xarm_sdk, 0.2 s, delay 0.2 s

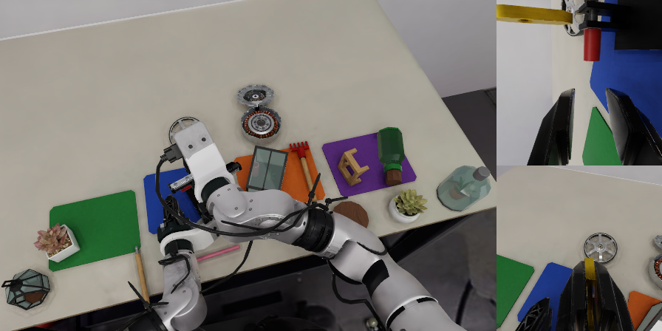R 395 96 184, 88 33 -34, 35 -94 2, 8. L 367 150 56, 94 6 -33, -32 -13 -94, 26. Camera 68 60 712, 47 -10 -88, -20 -98 0
right.set_servo_cartesian([395.2, 95.6, 184.4, 177.1, -70.0, 23.5])
right.set_gripper_position(82)
left.set_servo_cartesian([367.1, 150.1, 55.7, -109.6, -5.7, -84.3])
left.set_gripper_position(269)

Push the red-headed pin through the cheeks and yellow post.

right.set_servo_cartesian([398.1, 93.5, 186.6, 178.7, -70.0, 21.2])
right.set_gripper_position(0)
left.set_servo_cartesian([366.4, 146.6, 55.0, -106.2, -4.0, -84.0])
left.set_gripper_position(275)
